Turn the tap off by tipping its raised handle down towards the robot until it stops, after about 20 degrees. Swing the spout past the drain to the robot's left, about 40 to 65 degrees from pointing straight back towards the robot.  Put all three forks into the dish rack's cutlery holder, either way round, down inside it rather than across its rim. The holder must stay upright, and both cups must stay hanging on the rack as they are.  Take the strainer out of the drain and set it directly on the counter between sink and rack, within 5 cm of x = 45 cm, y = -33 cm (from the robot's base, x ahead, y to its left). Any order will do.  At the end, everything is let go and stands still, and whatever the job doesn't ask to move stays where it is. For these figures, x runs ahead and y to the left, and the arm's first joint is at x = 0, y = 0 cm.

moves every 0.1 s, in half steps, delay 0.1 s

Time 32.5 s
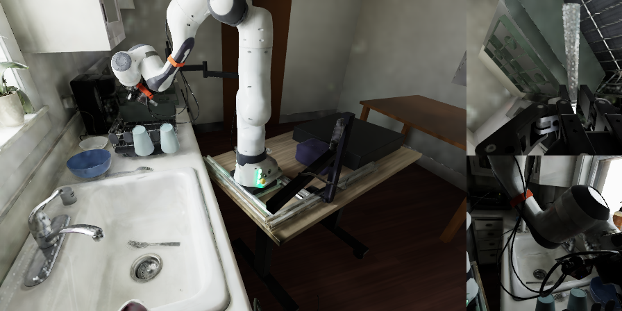C531 R385590545480555581452567443019e499497471

R473498597513510520490
R476498581510508516490
R474498583510508516490
R472498585512508516490
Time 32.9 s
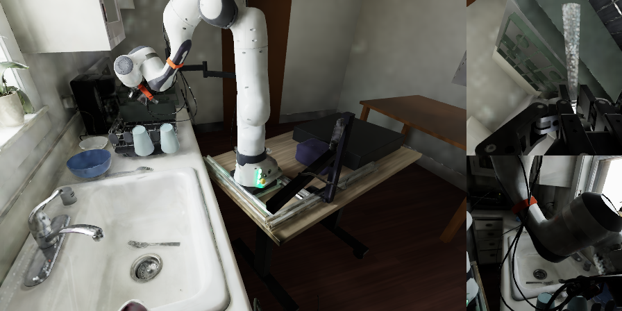C531 R383590557482550585443565450019e493499473

R471498595515510518490
R474500579512508516490
R474500583512508516490
R473498587512508516490
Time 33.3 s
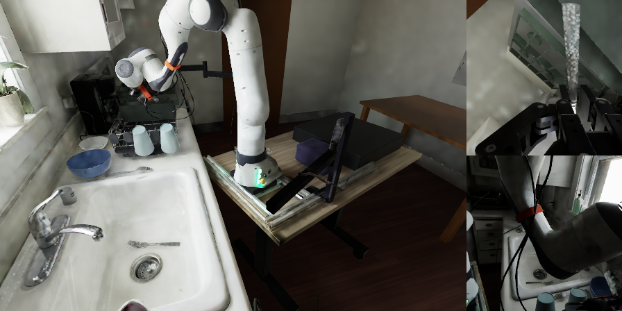C531 R382590569484544588435562457019e486502474

R471496599515510518490
R474498583512506516490
R468508583510508516490
R464518583509508518490
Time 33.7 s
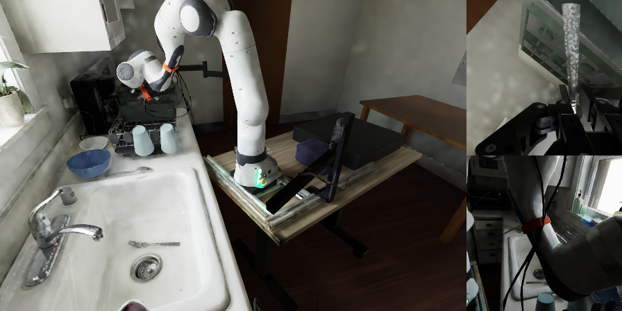C531 R380591581487539591428559464019e479506476

R462520577507508518490
R456540561495506518490
R451556543483504519490
R449570528475502519490
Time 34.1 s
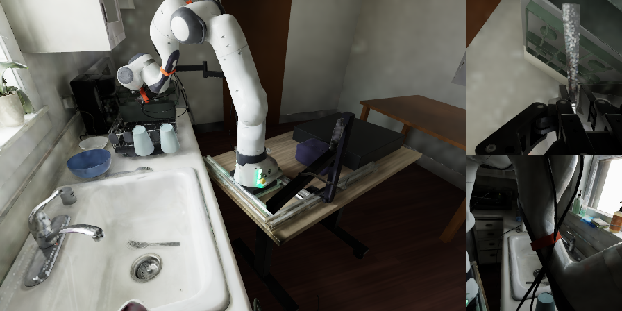C531 R376596589487540591421551466019e471511480

R446572518472502517490
R458552511480500511490
R462546509484500508490
R466540507484500506490
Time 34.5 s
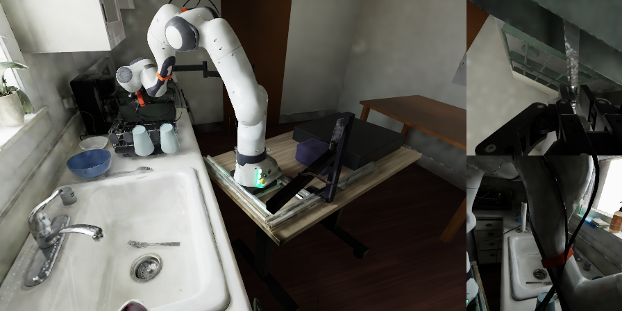C531 R371606590486550585416540463019e466516483

R468538505484498506490
R472534507486498504490
R476528509490498502490
R478522509492498502490
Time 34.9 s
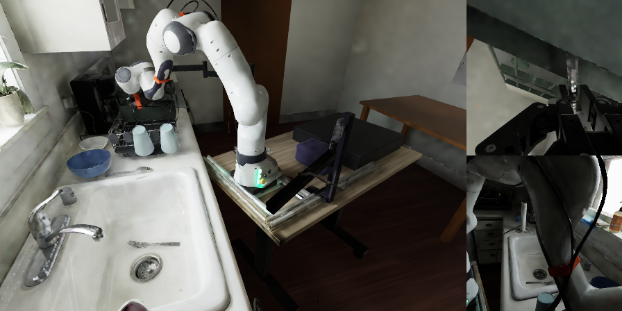C531 R368612590485556581414534461019e464519485

R480518507492496502490
R480516507492496502490
R482516507494496500490
R484516506494496500490
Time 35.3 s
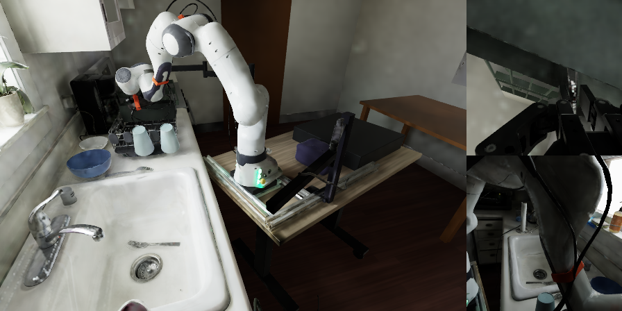C531 R366615590484559579414530460019e463521487

R486512504496496500490
R488508506
R490502506
R492498506
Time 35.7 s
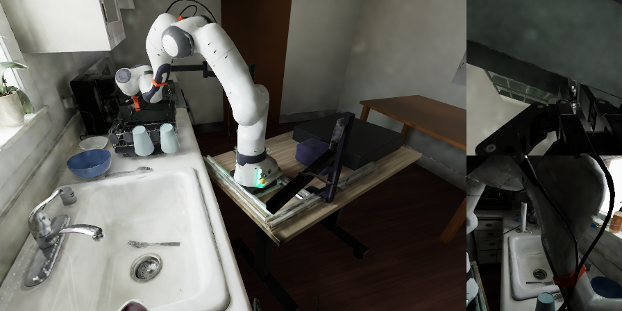C531 R365617590484560578413529459019e462522488

R492498504
R492498504
R494498504
R496500504
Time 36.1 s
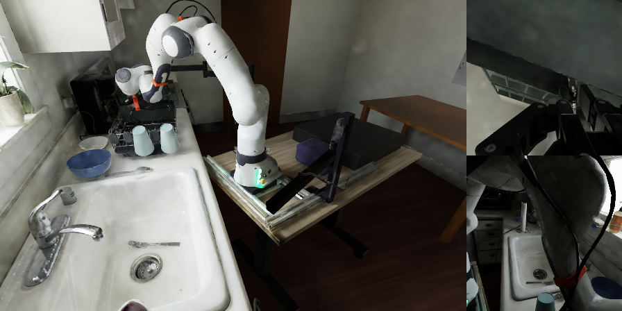C531 R364616591483560578414529458019e462522488

hold
hold
hold
hold
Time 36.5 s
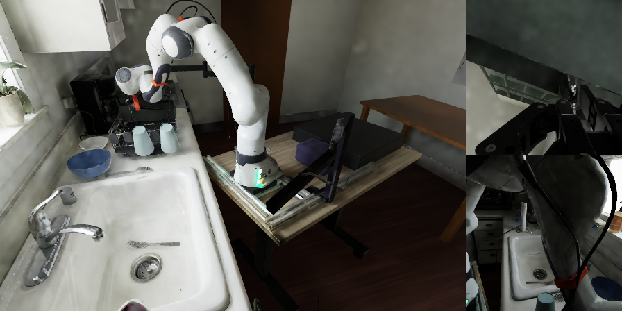C531 R364617591483560578414530458019e462522489

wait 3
R502500500500500500514
R502500500500500500512
R502500500500500500512
hold
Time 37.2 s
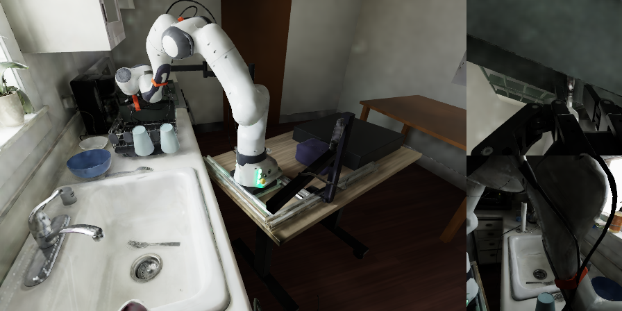C531 R364617591483560578414530458031e462522489

hold
hold
hold
hold
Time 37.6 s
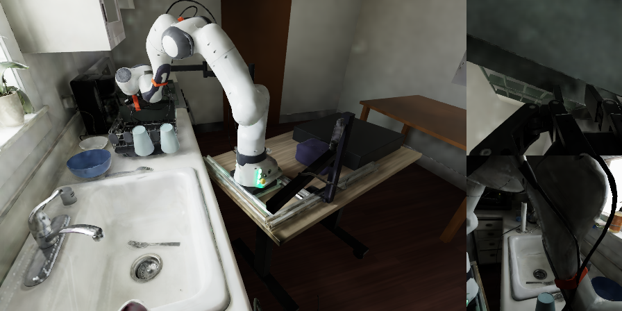C531 R364617591483560578414530458031e462522489

hold
hold
hold
R509476482506500502500
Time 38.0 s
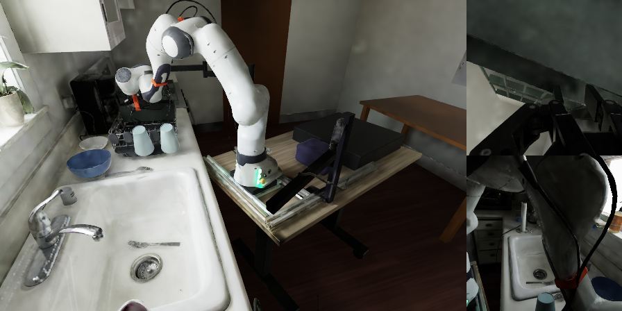C531 R364617591483560578414530458031e462522488

R517454465512500504500
R528434439514498504500
R542424417514498502500
R555436400504496494500
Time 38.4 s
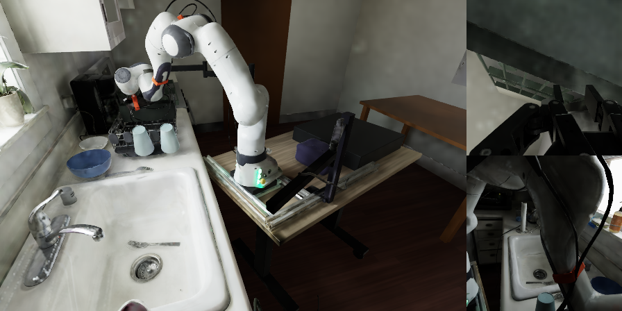C531 R363611587480556580415531457031e464519485

R563450392496494490500
R567464392490492484500
R562476418492494486500
R560480416490494484500
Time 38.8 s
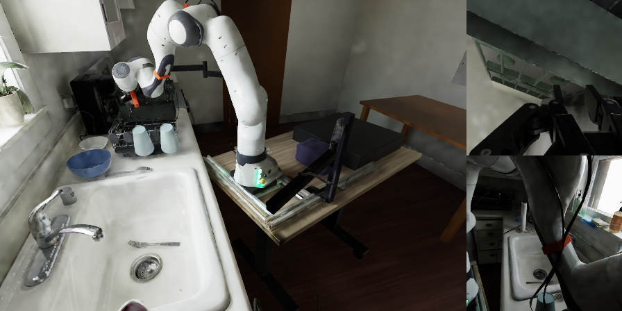C531 R367605573478559578419534452031e472511480

R559484410487492482500
R559484398485490480500
R552484416490494484500
R553482412489494482500
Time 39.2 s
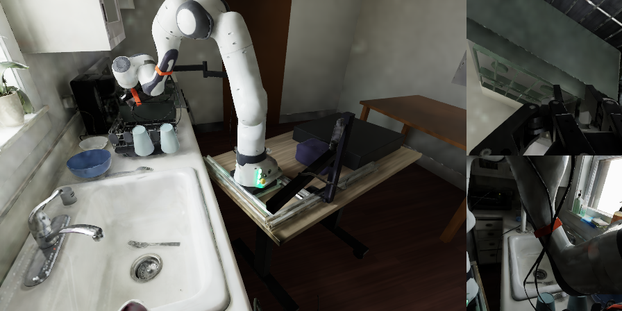C531 R371603563478565573424536446031e479506477

R555482408487492482500
R557484398485490480500
R552486418490492484500
R554484416489492482500
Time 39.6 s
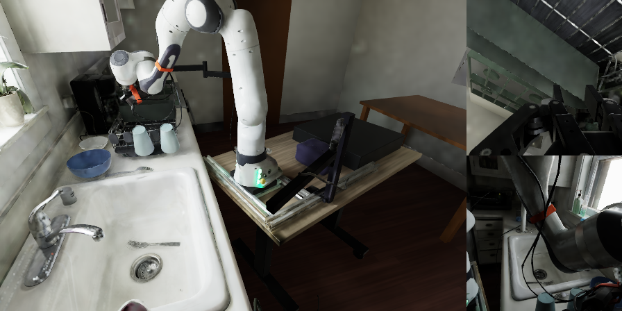C531 R375602551479571568430537439031e486502475

R553486412487490482500
R553486400485490480500
R548488419490492484500
R548488417489490482500
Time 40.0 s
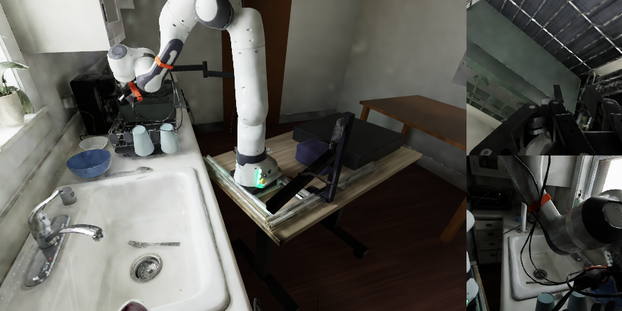C531 R378600540481576562436538433031e492499473

R547490411489488480500
R547492401487488478500
R542492421489490482500
R542492417489488480500
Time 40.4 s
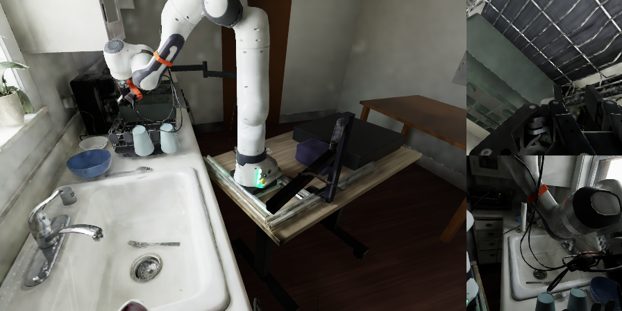C531 R381599527483581556444539427031e497497471

R542492415487486478500
R543492403485484476500
R538492423489486480500
R536494421489486480500
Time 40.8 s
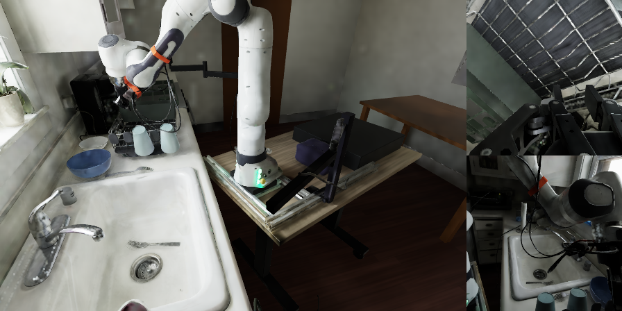C531 R382598516486586550454539420031e500497469

R536496417489484478500
R535498405487482476500
R532496423489486480500
R528496423489486480500
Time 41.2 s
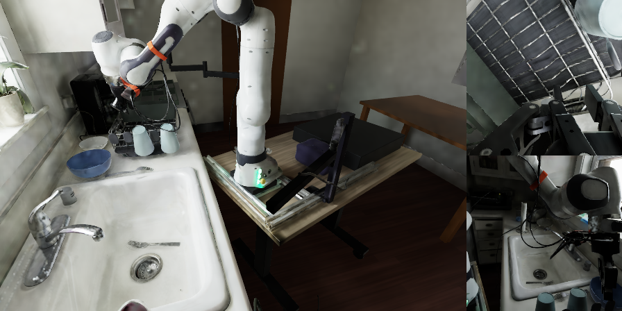C531 R384599503490590543465537414031e502496468

R526498419489484478500
R523498411487482474500
R519506403485480472500
R515512404485478470500
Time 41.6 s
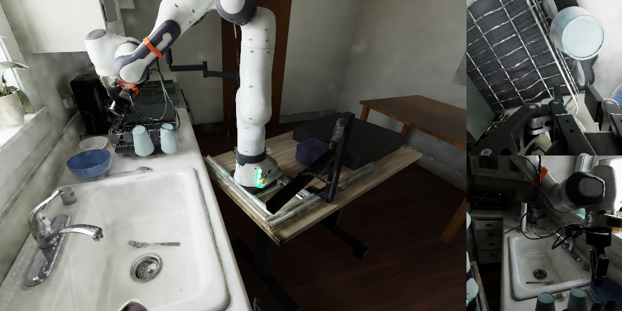C531 R387600491495593536477534409031e502496466

R510516420487480472500
R506532426487478470500
R504546428485476468500
R502542442489482472500
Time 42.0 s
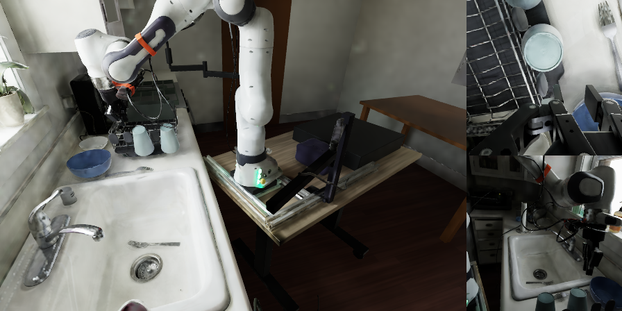C531 R388603479502596527493527404031e498497465

R498554446487480472500
R498562446487478468500
R499554456487482472500
R497564462489482472500
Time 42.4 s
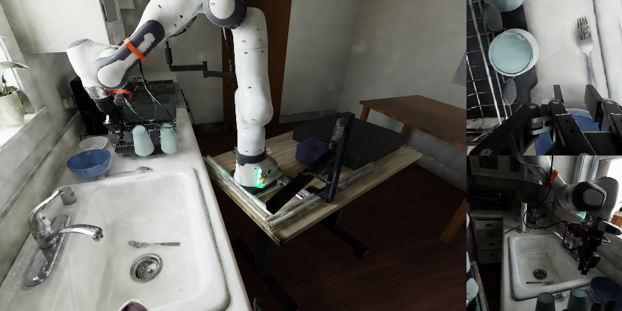C531 R388612471511597521506520402031e490500463

R497566468489482474500
R497564472489482474500
R497552478491486478500
R498542486493490480500
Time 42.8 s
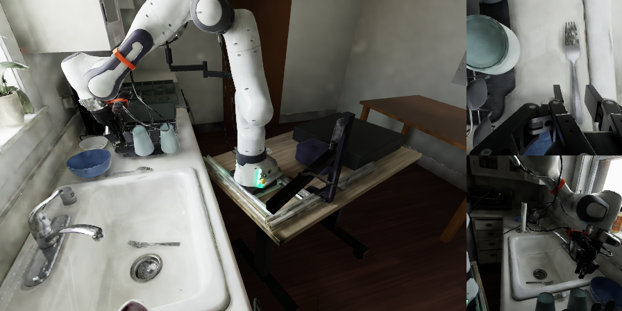C531 R387622467519597516518513402031e482503461

R500534490496492484500
R500528492496494486500
R502524494496494486500
R504520494496496488500
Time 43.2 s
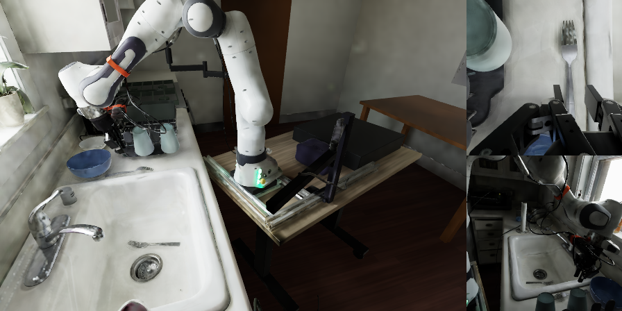C531 R386628466523596515523509403031e477506461

R504518494498496488500
R504516494498498488500
R504516494498498488500
R504512494498498490500
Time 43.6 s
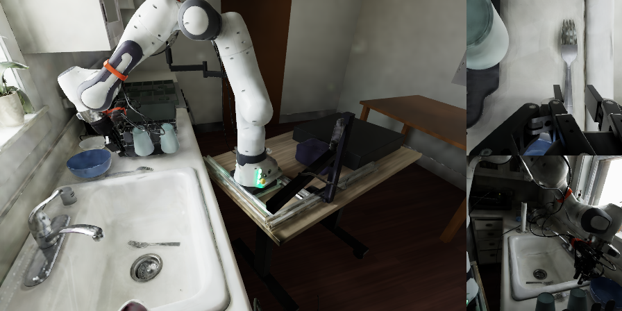C531 R386631466525596514526507404031e474508460

R504508494498500492500
R506502496500500492500
R506498496500502494500
R506496496500502494500
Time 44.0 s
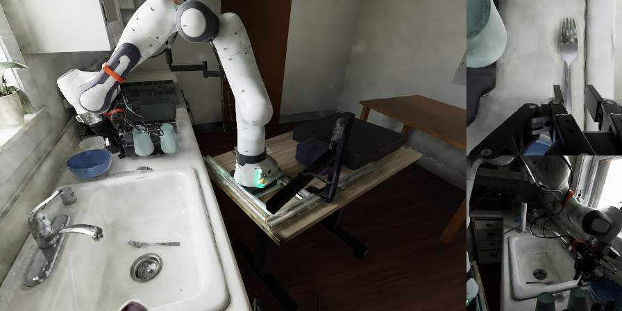C531 R386632466526596513527506404031e473509460

R508496496500502494500
R506498496
R504500498
hold
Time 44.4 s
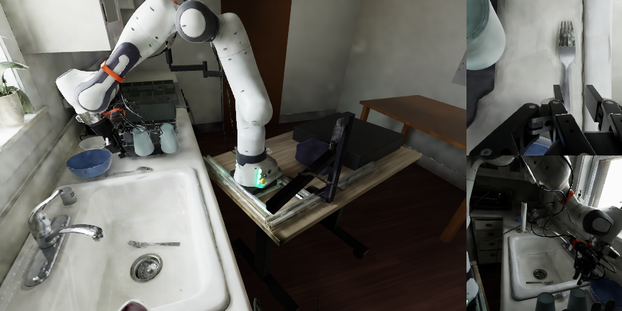C531 R386631465528595513527505404031e472509460

hold
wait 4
R504528500
R508558502500504500500
R506558502
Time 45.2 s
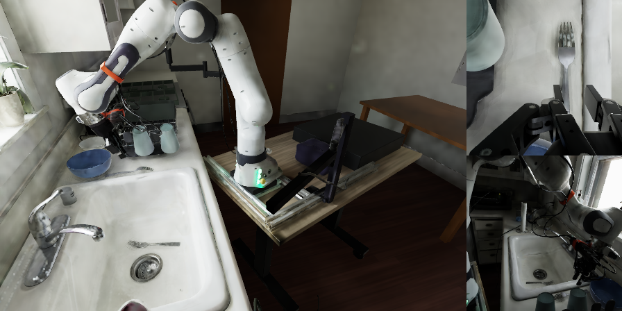C531 R387633465529595513526505404031e471510460

R506570502
R506568502502506504500
R508564502502506504500
R508550502500504504500
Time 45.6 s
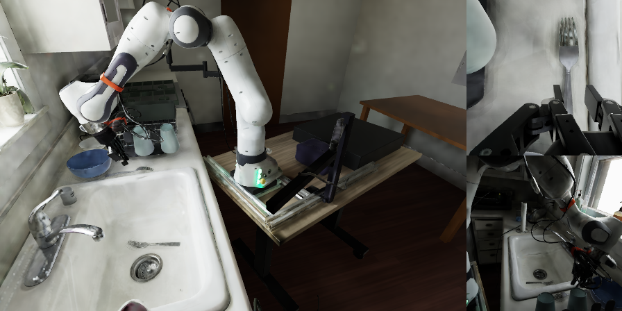C531 R388643465531594512525505403031e467513460

R508542502500504504500
R506534502500504506500
R506530502500502506500
R508526502500502506500
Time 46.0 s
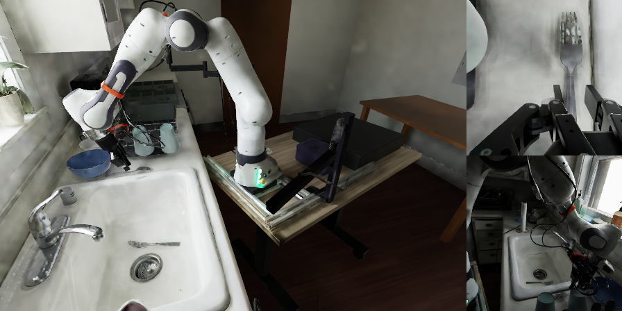C531 R388648466531594512524504403031e464515460

R508524502
R508524502
R508524502
R508526502
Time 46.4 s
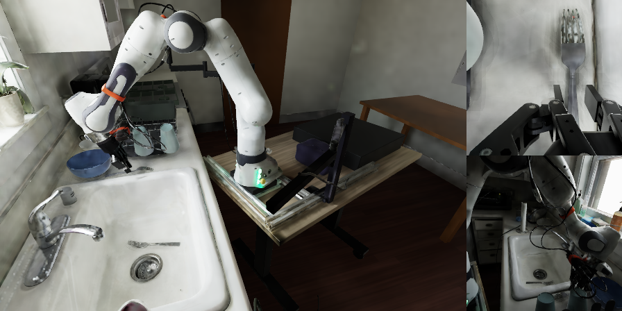C531 R388651466531594512524504403031e463516460

R508520500
R506514500
R506510500
R506506500
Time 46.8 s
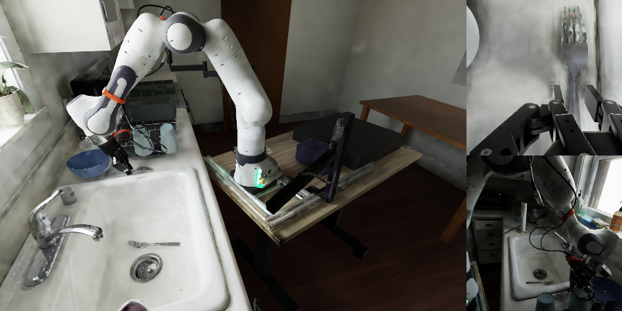C531 R389653466531594512524504403031e463517460

R506506500
R506506500
R506504500
R506498500
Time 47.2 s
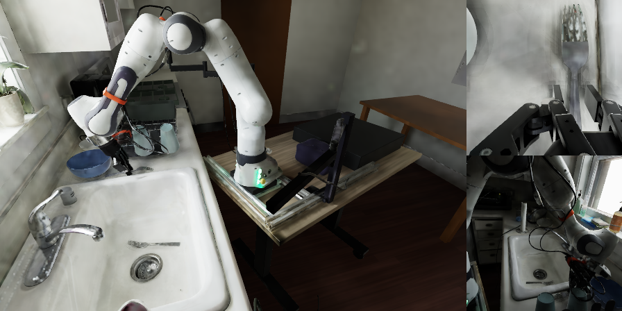C531 R389654466530595512523505403031e463517460

R506498500
R506498500
R506498500
R506498500
